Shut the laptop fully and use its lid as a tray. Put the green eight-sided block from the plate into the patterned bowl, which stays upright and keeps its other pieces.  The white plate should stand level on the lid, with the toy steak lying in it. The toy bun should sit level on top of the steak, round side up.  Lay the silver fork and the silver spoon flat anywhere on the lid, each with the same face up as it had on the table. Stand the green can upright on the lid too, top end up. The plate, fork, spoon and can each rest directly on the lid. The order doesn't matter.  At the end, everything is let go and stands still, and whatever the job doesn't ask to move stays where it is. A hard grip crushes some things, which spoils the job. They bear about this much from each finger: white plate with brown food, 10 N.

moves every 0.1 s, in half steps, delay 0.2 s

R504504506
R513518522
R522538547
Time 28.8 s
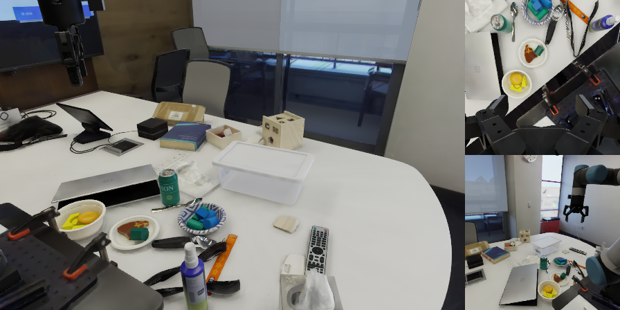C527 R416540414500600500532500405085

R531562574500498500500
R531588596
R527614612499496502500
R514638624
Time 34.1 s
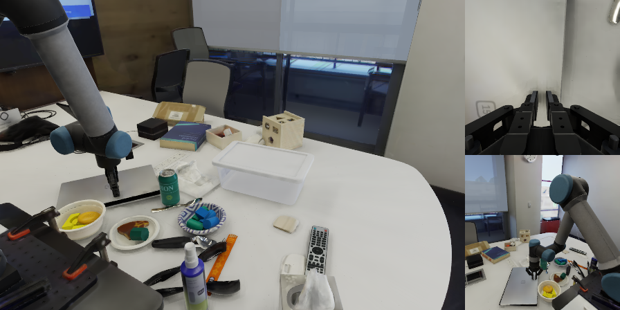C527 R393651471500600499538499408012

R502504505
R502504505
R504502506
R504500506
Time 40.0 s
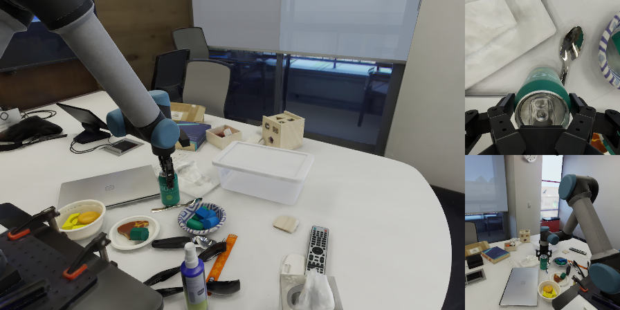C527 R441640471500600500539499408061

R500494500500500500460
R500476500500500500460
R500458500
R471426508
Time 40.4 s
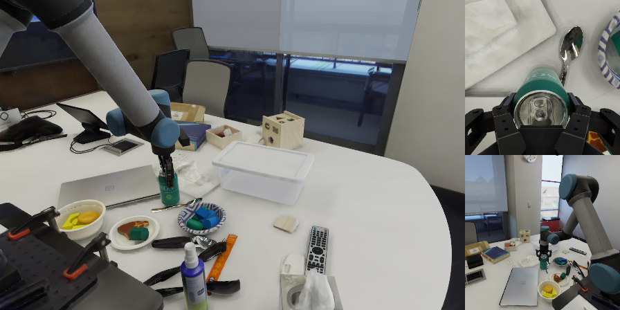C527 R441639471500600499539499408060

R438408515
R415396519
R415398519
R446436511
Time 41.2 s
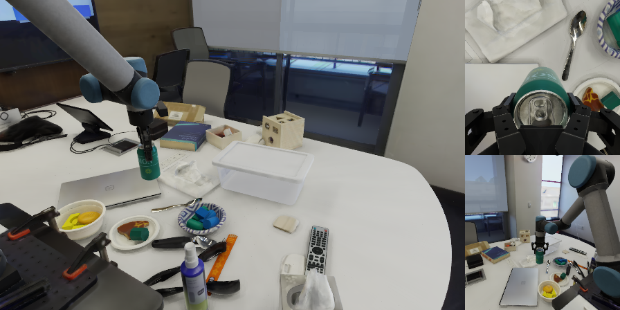C527 R426616474500600500539499408060

R426516540
R351532575
R278548596
R228556591
R205562569
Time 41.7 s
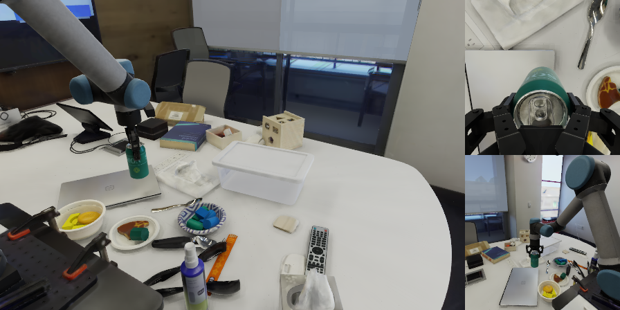C527 R403621485500600500539499408060

R216560539
R261552514
R343534501
R428518498
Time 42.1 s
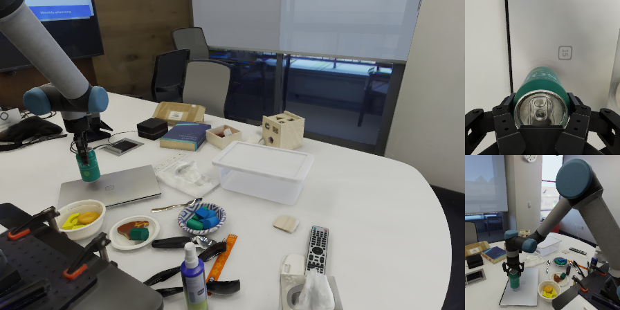C527 R352631494500600499539499408060

R482506502
hold
hold
hold
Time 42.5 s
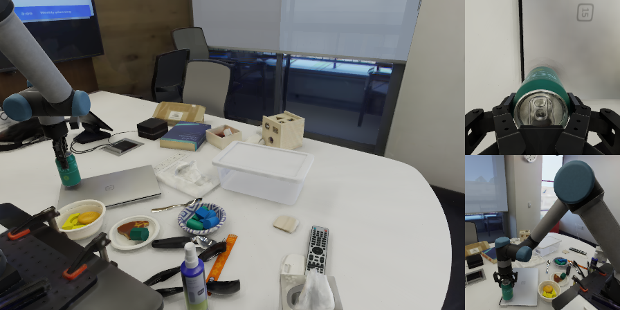C527 R343633494500600500539499408060

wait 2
R500502500
R500504500
R500506500
R500508500
R500506500
R500506500
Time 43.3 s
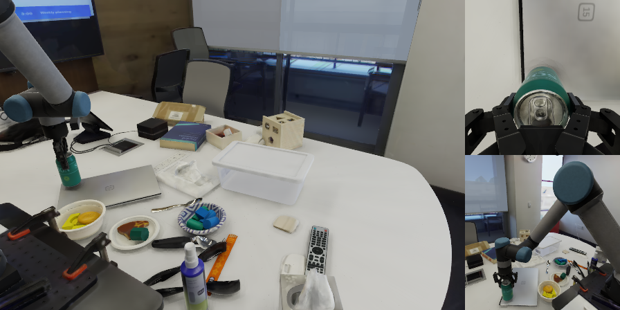C527 R343634494500600500539499408060

R500506500
R500504500
hold
hold
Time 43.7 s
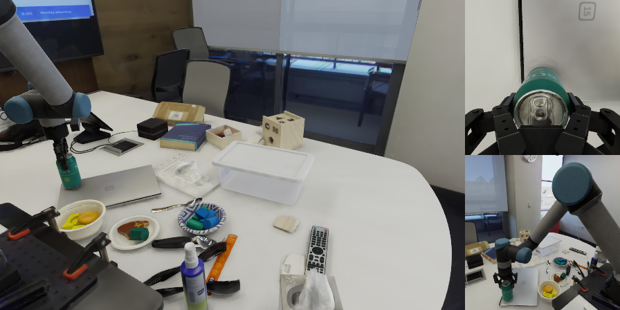C527 R343635494500600499539499408060

hold
R500498500502500501520
R500498500502500501520
R500496500500500500520
R500494500500500500513
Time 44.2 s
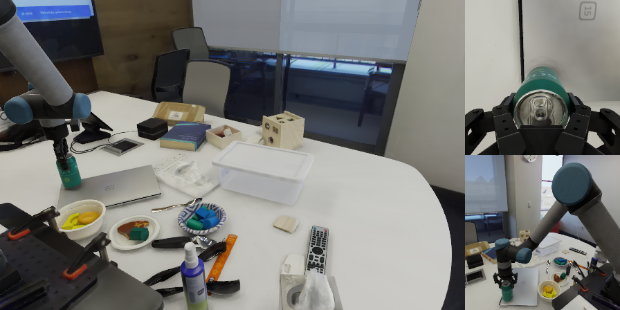C527 R343635494500600500539500408066

R500450500
R500406500
R517396496500510500500
R533422492500520500500
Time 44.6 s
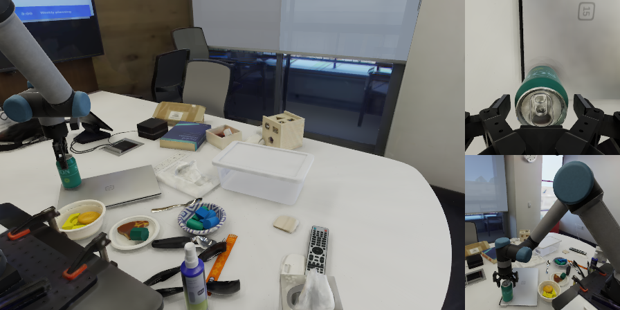C527 R343628494500600500539500408080

R531462493500518500500
R514482497502508501500
hold
hold
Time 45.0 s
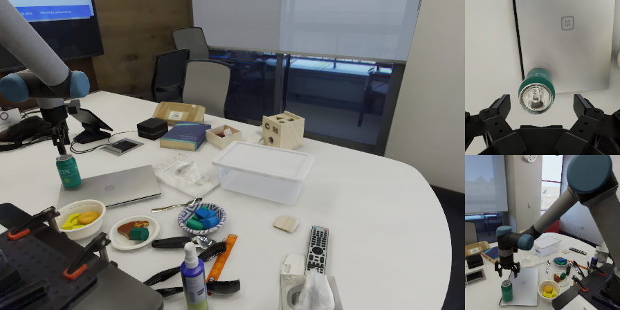C527 R347619493500600500530500405080

hold
hold
R519504501
R567516505
R637536506500502500500
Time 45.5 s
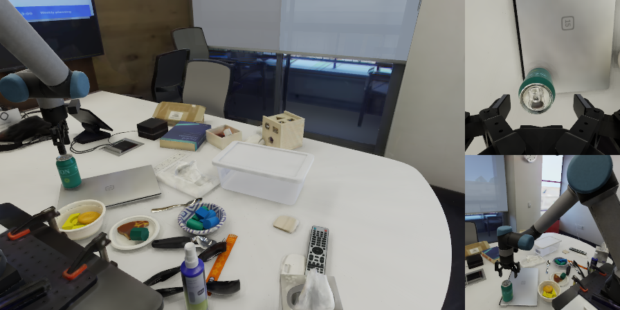C527 R348618493500600500530500405080

R705556498498504499500
R752572480498506499500
R779578452498506499500
R784582422500508500500
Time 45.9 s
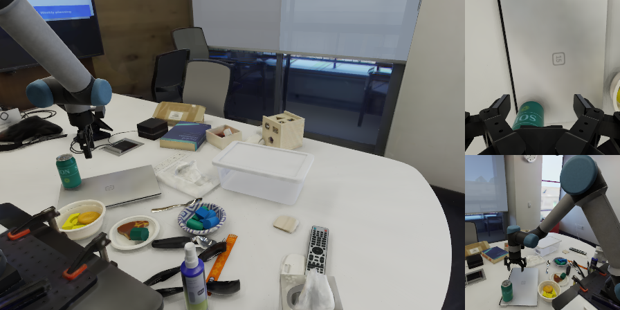C527 R380626493500600500528500404080

R772578398500508500500
R742574382499506502500
R699564380497504501500
R646550396
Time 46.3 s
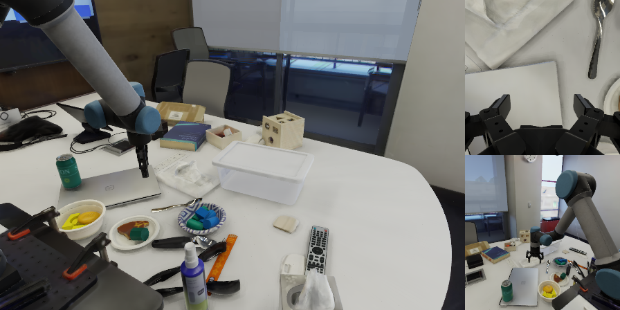C527 R425638480500600500524500403080

R588534429500502500500
R536518467
R506510490
R498504499
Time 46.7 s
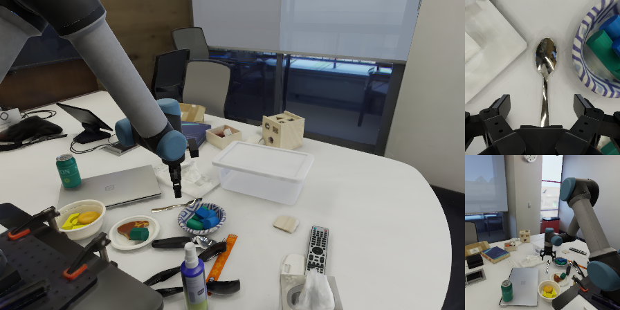C527 R450646463500600500522500403080

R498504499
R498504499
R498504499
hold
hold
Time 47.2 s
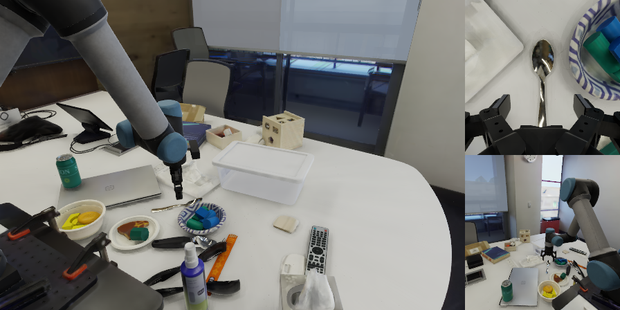C527 R450646463500600500522500403080

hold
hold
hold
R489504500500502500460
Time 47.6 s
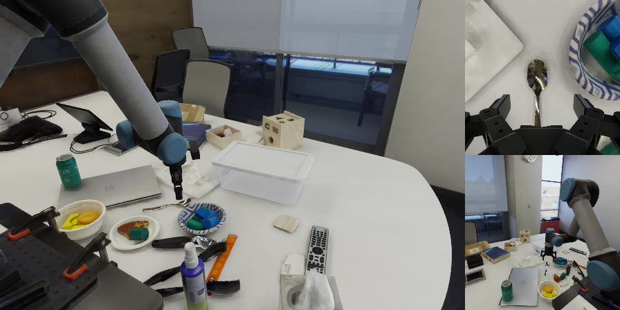C527 R450646463500600500522500403080

R478508502500502500460
R470512501500502500460
R470512501500500500460
R472510500500500500468
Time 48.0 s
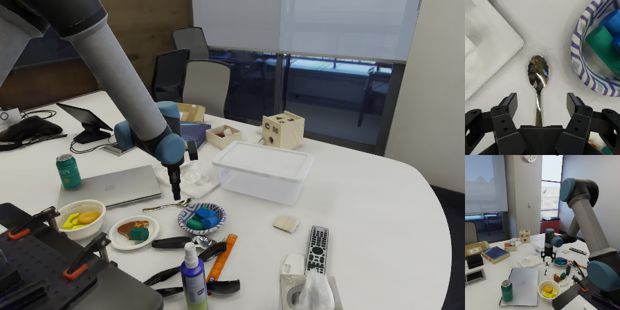C527 R447647463500600500522500402048

R476510501500500500481
R485506500500500500494
R492510499
R497514497
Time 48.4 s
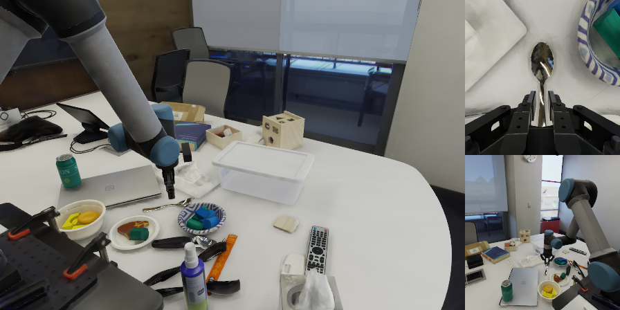C527 R443649463500600500522500402017

R499518497
R499518497
R498516499
R500514500
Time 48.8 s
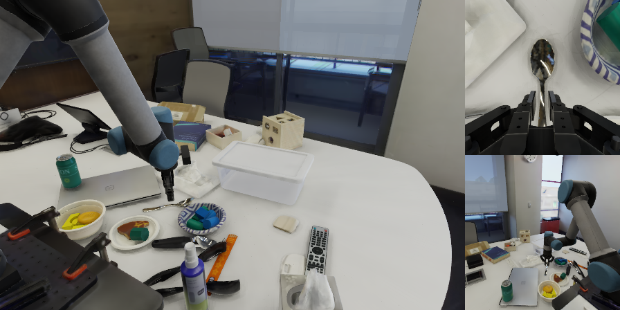C527 R443651463500600500522500402017

R500510500
R502510501
R502508501
R502508501
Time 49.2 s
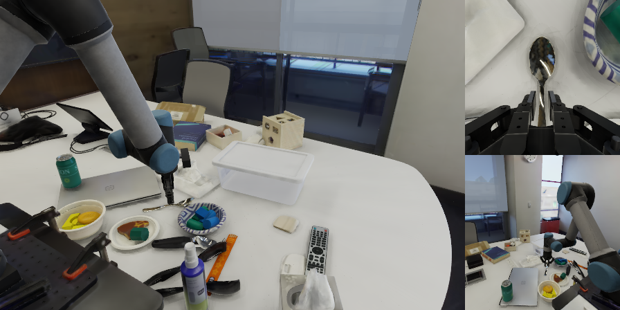C527 R442654463500600500522500402017

R502506501
R502506501
R502506501
R502506501
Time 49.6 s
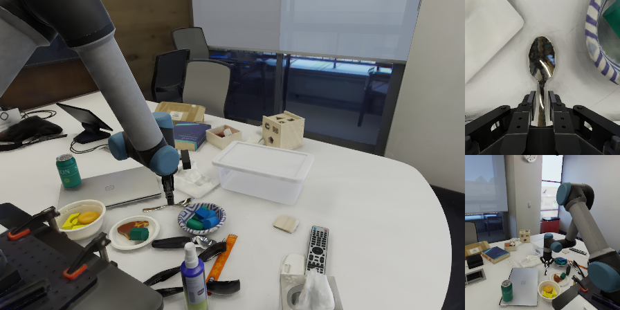C527 R442655463500600500522500402017

R502506501
R504504501
R504504501
R504504501
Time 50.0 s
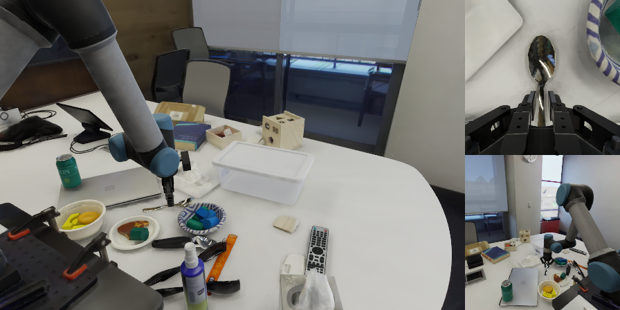C527 R442656463500600500522500402017

R502506501
R502504501
R502504501
R504504501
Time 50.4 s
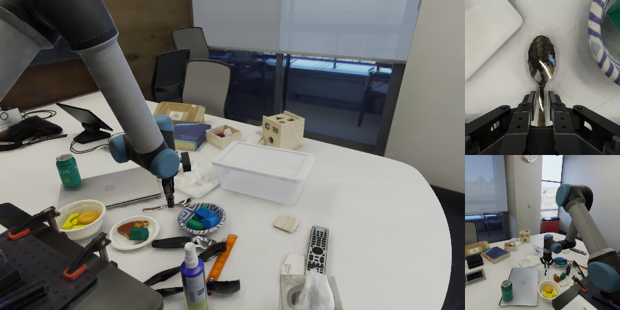C527 R442657463500600500522500402017

R504504501
hold
hold
hold
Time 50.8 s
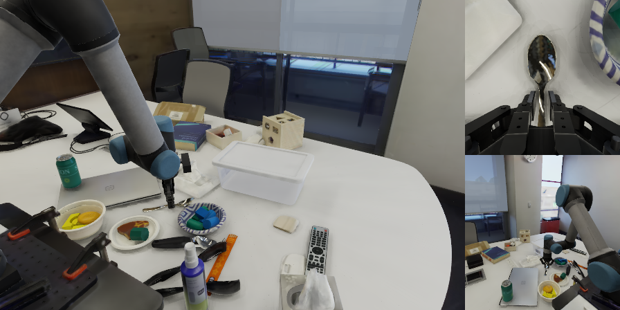C527 R442658463500600500522500402017

hold
R500500500500500500483
R500498500500500500483
R500498500500500500485
R500496500500500500491
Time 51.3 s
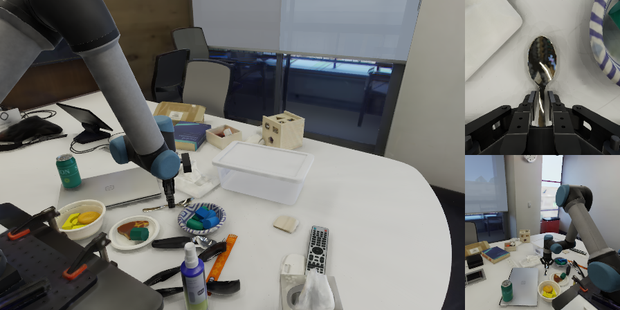C527 R443658463500600500522500402008

R500460500500500500491
R500426500500500500491
R487414512500492500491
R476430523500486500491
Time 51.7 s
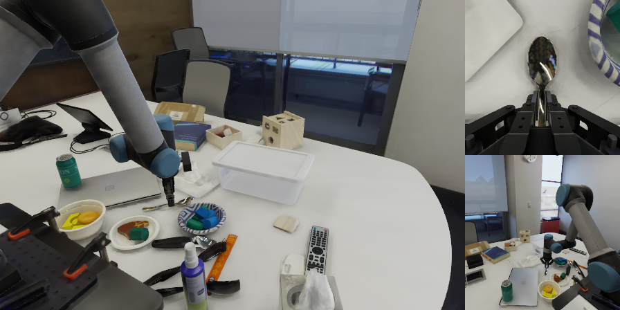C527 R443652463500600500522500402008

R478462519500488500491
R490482509
R499496502
R497496501
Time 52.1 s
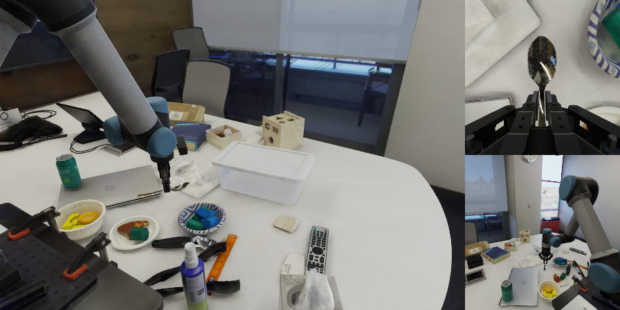C527 R440644466500600500528500404008

R498496499
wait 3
R485502526
R444510590500496500491
R379522667500494500491
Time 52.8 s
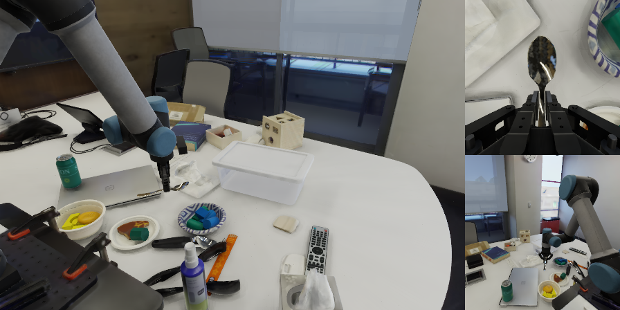C527 R439644467500600500528500404008

R310530716498490499491
R359524647
R340524631498494499491
R334524611499496502491
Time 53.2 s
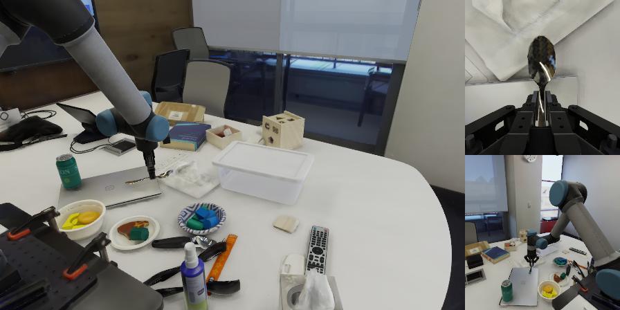C527 R417647495500600500532500405008

R323524613
R413514548
R477508510
R499506497
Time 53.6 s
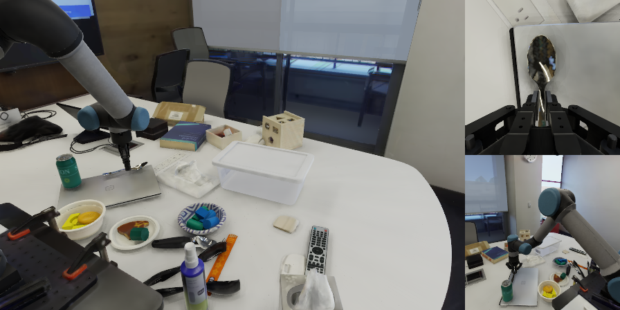C527 R390650514500600500534500406008

R501506498
R501506498
hold
hold
R500504500
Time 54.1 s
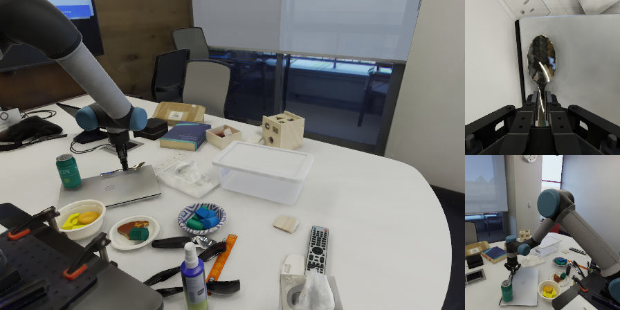C527 R388650515500600500534500406008

R500504500
R500506500
R500504500
R500506500
R499506502
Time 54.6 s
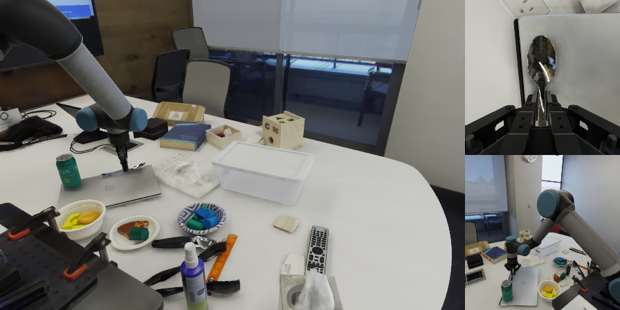C527 R388651515500600500534500406008

R499508502
R501504503
hold
hold
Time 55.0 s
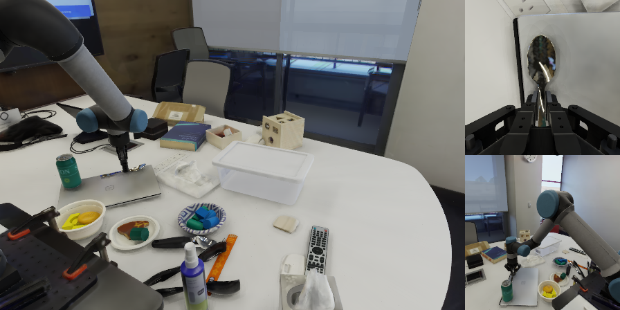C527 R388652515500600500534500406008

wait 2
R500500500500500500540
R500498500500500500540
R500478500500500500540
R500458500500500500540
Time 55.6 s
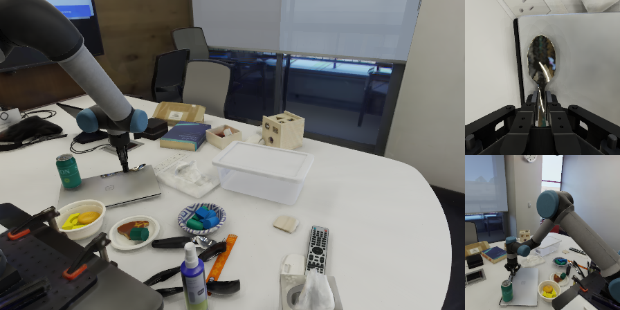C527 R388652515500600500534500406020

R500462500500500500540
R498482499500500500536
R499496497500500500525
R499498497500500500513
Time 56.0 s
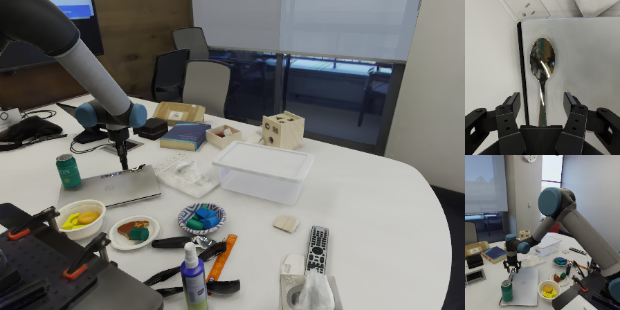C527 R388647515500600500534500406067

hold
hold
hold
R509498493
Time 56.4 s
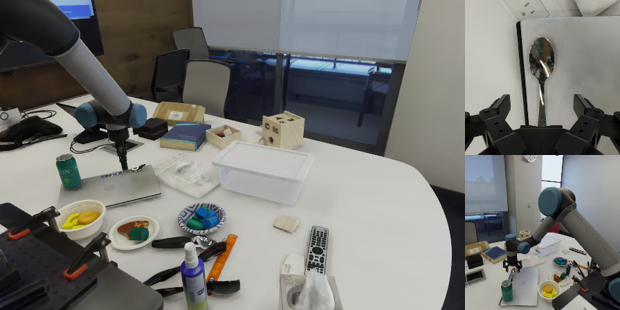C527 R388647515500600499534500406080

R537498471501506498500
R574500437501514498500
R606500400500524500500
R625498366500530500500
R631494336500534500500
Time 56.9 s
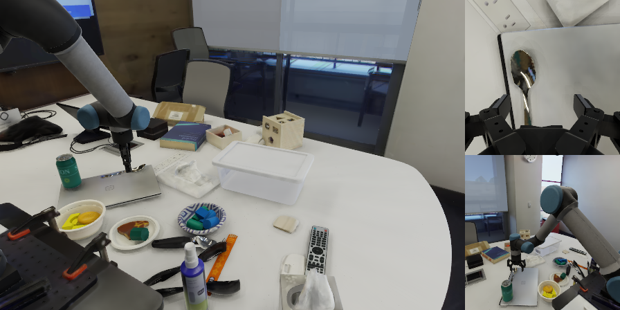C527 R399648505500600500527500404080

R623492312500536500500
R603490296500538500500
R580486291500540500500
R555482294500540500500
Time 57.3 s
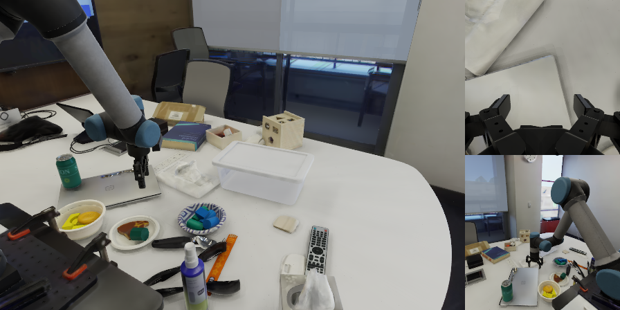C527 R421647472500600499505499400080

R530480308500538500500
R510480330501532498500
R496480361501528498500
R491484398500520500500
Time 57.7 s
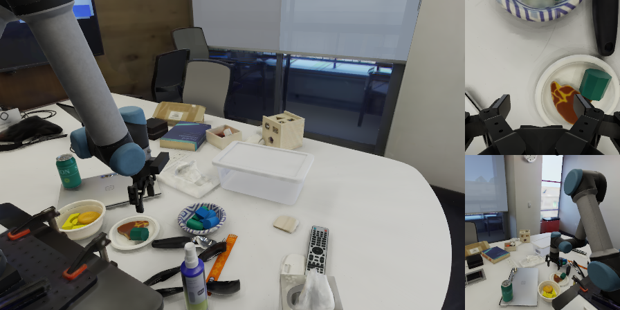C527 R428644440500600499483499401080

R491490436500514500500
R496496473
R500498494
hold
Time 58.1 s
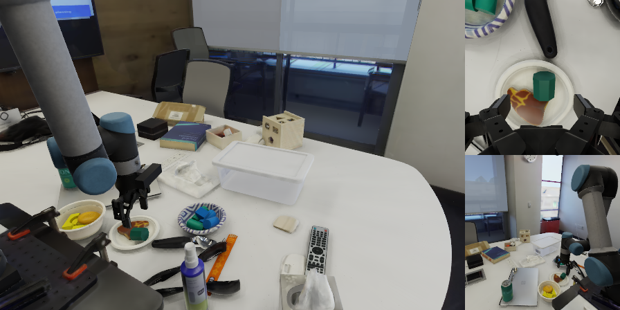C527 R426641422500600500471500404080

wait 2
R504516501
R504554501
R503588499
R499584497
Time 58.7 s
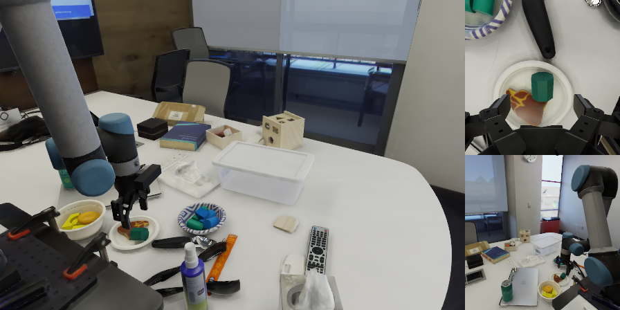C527 R427643423500600500471500404080

R499546497
R500514500
hold
hold
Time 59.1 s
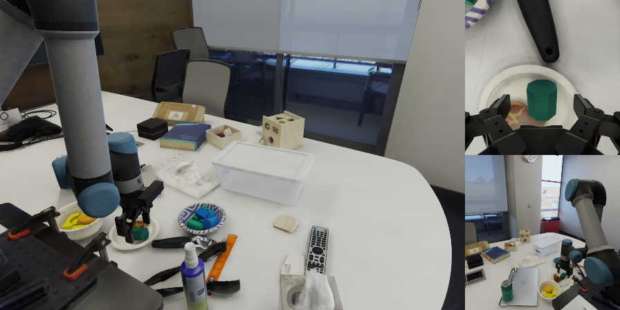C527 R426654422500600500471500404080

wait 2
R500502500500500500460
R501500498500500500460
R501500498500500500460
R498498499500500500460
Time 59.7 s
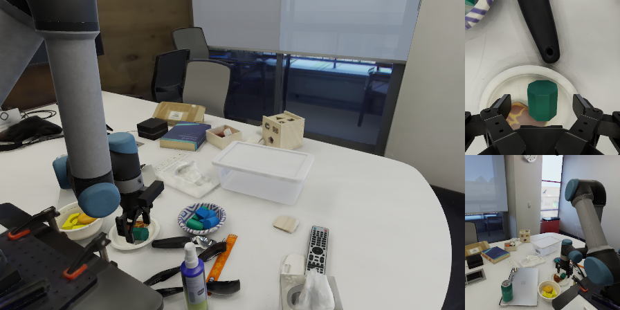C527 R427654422500600500471500404063

R498498499500500500460
R498498499500500500463
R500496500500500500465
R500494500500500500465
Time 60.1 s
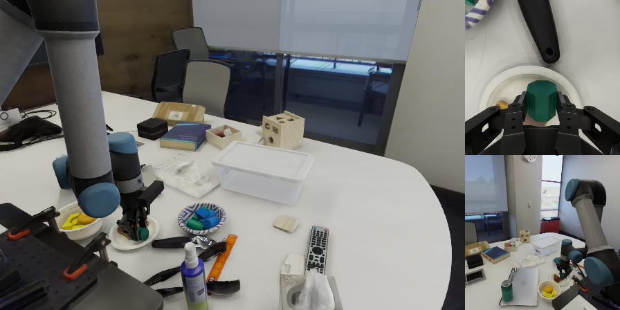C527 R427654422500600500471500404035

R500476500500500500465
R498458499
R519436512500490500490
R540428524500478500490
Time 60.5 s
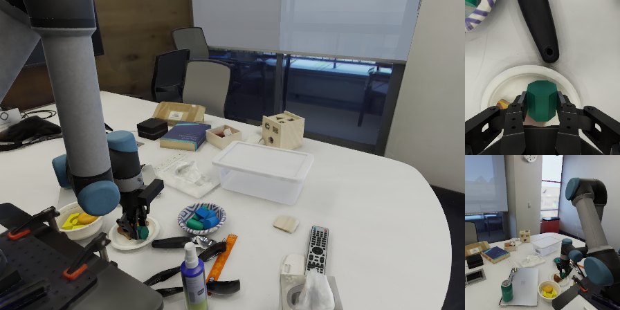C527 R427651422500600500471500404035

R557422535502472501490
R555422534502472501490
R536450523500482500490
R517478511501492498490
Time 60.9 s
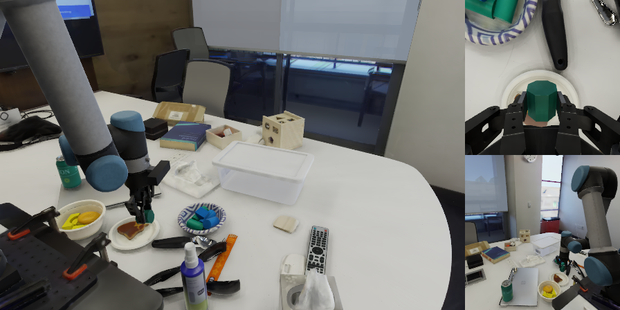C527 R434638427499600500485500401035

hold
hold
hold
R502500501500498500490
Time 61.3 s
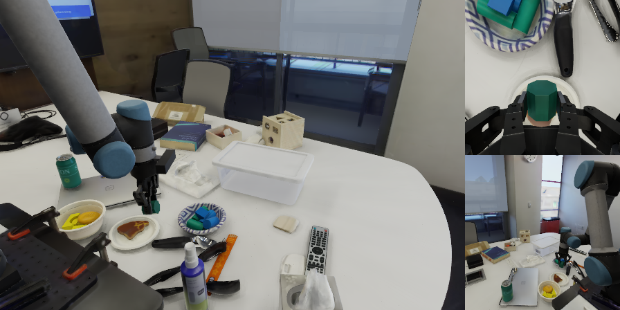C527 R437635428500600500489500401035

R507502505500490500490
R515502510500480500490
R524506516500470500490
R531508521500462500490
R536510523499456502490
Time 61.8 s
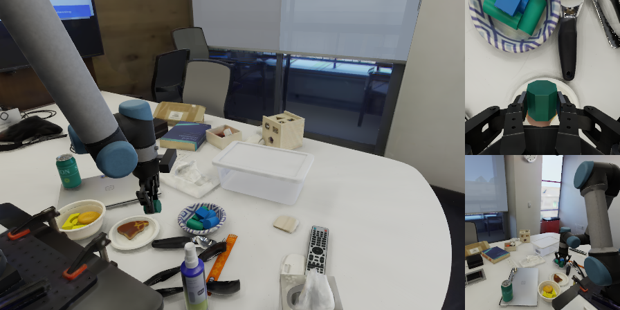C527 R438635430500600500497500400035

R542510525499450502490
R545512528500446500490
R545514528500442500490
R545514528500440500490
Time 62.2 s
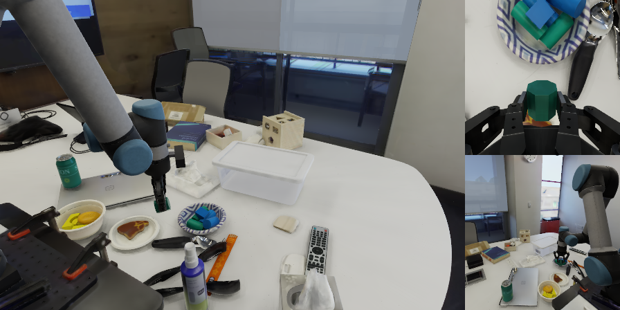C527 R446637435500600500529500404035

R545514528500440500490
R545514528500442500490
R542514525500446500490
R539514522500450500490
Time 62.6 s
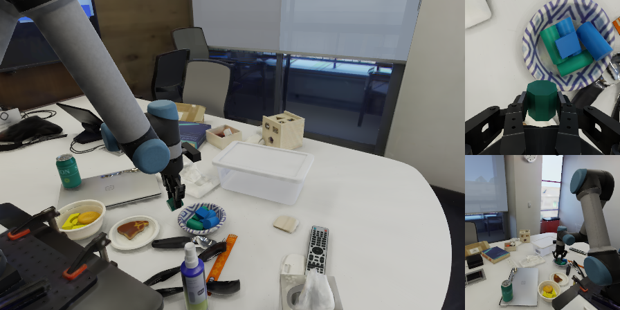C527 R454639440500600500562500422035

R533512519500456500490
R528510517500464500490
R521508512500472500490
R512506507500484500490
